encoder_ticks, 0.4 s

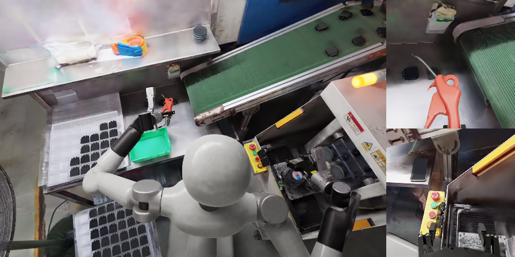R joints -71 31 83 -127 50 34 54, 252 -433 243, 76 29 -58, 37 -93 2, 69. L joints -42 60 37 -109 -122 38 50, 523 225 194, 66 -26 -70, -2 -94 34, 21. Camera -117 42 1224, 47 3 -88, 5 -100 -1
1241,2398,2993,598,2613,2435,2664,69,1574,2728,2474,809,659,2475,2614,21

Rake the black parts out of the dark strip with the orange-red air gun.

1241,2398,2993,598,2613,2435,2664,69,1579,2625,2690,801,866,2427,2660,0
